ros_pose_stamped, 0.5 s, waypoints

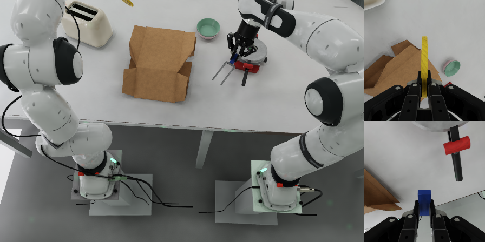R 411 -167 189, -32 23 -92, -53 -85 -3, 18. L 621 337 310, 18 -41 -89, 73 -56 40, 9. Camera -313 19 1129, 41 2 -91, 6 -100 1
right_pose: {position: {x: 0.4108, y: -0.1674, z: 0.1885}, orientation: {x: -0.943, y: 0.267, z: 0.187, w: 0.067}}
right_gripper: {position: 0.0176}
left_pose: {position: {x: 0.6206, y: 0.3375, z: 0.3102}, orientation: {x: 0.882, y: 0.410, z: -0.008, w: 0.231}}
left_gripper: {position: 0.0092}

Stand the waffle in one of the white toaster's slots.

right_pose: {position: {x: 0.3908, y: -0.1089, z: 0.1629}, orientation: {x: -0.975, y: 0.120, z: 0.188, w: 0.020}}
right_gripper: {position: 0.0000}
left_pose: {position: {x: 0.6281, y: 0.4433, z: 0.3017}, orientation: {x: 0.864, y: 0.492, z: -0.011, w: 0.112}}
left_gripper: {position: 0.0000}
